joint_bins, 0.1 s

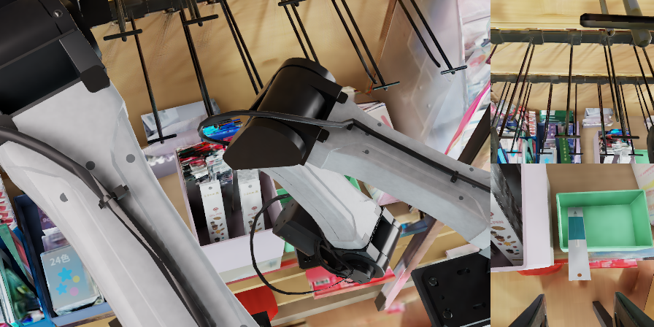R joints 48 172 38 66 27 45, 217 -60 243, 56 -4 -83, -4 -100 2, 46. L joints 19 53 66 -47 15 10, 278 242 825, 84 2 -54, 2 -100 1, 98. Camera -146 162 1227, 46 -13 -88, -27 -96 0

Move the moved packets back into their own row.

136 123 137 118 135 131 137 128 128 128 128 128 128 255
